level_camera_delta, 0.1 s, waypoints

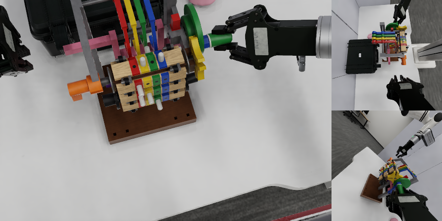R 85 588 325, -91 37 20, -17 -76 62, 20. L -193 538 267, 16 99 7, 28 2 -96, 18. Camera 822, 0 94 34, 100 0 0

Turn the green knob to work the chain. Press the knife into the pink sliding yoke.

R498482506500500501488 L500500500499501501499
